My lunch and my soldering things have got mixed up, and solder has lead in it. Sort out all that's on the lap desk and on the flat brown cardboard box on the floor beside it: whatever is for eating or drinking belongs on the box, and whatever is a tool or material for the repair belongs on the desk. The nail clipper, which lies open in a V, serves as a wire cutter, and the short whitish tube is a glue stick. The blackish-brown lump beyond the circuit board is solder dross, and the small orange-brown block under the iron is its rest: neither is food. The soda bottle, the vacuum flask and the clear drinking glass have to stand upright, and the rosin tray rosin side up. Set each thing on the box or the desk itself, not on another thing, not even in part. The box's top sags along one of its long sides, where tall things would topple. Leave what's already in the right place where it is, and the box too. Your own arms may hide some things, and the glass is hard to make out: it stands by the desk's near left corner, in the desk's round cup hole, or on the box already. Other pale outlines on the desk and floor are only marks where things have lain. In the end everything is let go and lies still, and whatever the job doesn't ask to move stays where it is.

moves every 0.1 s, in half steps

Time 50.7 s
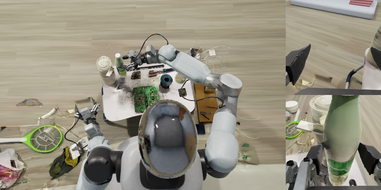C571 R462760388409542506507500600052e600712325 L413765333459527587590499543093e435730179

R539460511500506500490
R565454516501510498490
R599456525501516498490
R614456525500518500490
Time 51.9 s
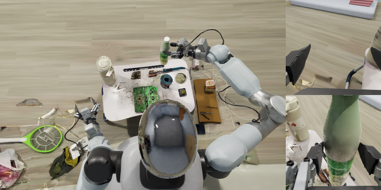C571 R532743403419542542546500589052e640704294 L413765333459527587590499543093e435730179

R637510514498526499490
R637514514498526499490
R635528508501528498490
R634538506500530500490
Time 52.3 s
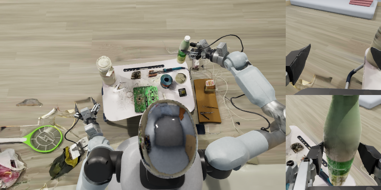C571 R559745406429541557562500578052e648702280 L413765333459527587590499543093e435730179

R627560496498530499490
R622572492498530499490e519500438
R609592483496530498490e514506445
R599602481498530499490
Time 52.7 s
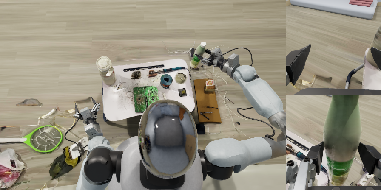C571 R583760406443541571578500562052e651701269 L413765333459527587590499543093e435730179

R583614476498528499490
R579626472496526498490
R567634469496522500490
R559636472496520500490
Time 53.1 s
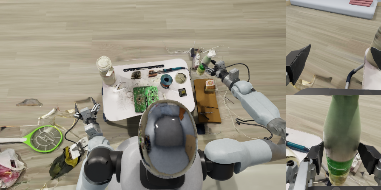C571 R598782402456540580588500548052e651705266 L413765333459527587590499543093e435730179

R548640471496518498490
R545638474496516498490
R535626476496512498490e476568500
R529616480497510497490e471570500
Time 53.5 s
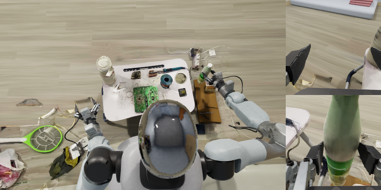C571 R605807398464542584592500539052e647716267 L413765333459527587590499543093e435730179

R523596488498508499490
R517586492498506499490
R511570494
R506564492
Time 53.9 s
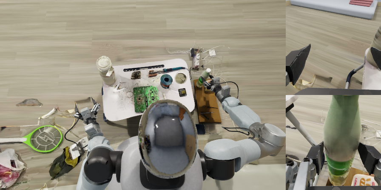C571 R607822397467542585593501536052e642726269 L413765333459527587590499543093e435730179

R505546494
R505534494
R505518494
R502510495
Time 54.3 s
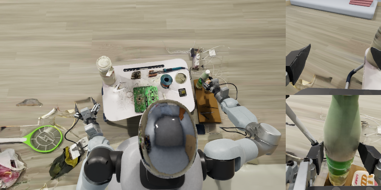C571 R607827397468542585594500535052e639729270 L413765333459527587590499543093e435730179

R501506494500498500524
R501506494500498500524
R501508494498500499521
R501510494498500499508
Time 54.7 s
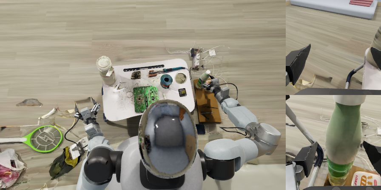C571 R607826397467541585593500536074e639729271 L413765333459527587590499543093e435730179

R499510493
R499510493
R501510492
R501510492
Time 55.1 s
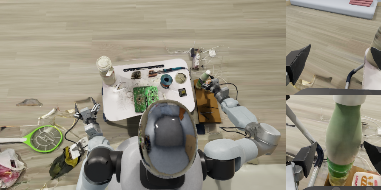C571 R607827397467541585593500536074e639730271 L413765333459527587590499543093e435730179

R501508492
R501506494
R500506496
R500504496
R500504496
R500504496
R500504496
R500504496
hold
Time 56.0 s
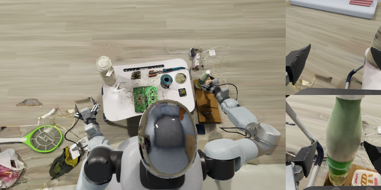C571 R607827397467542585593500536074e639729270 L413765333459527587590499543093e435730179

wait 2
R505494489
R509488475
R521478454
R523468440
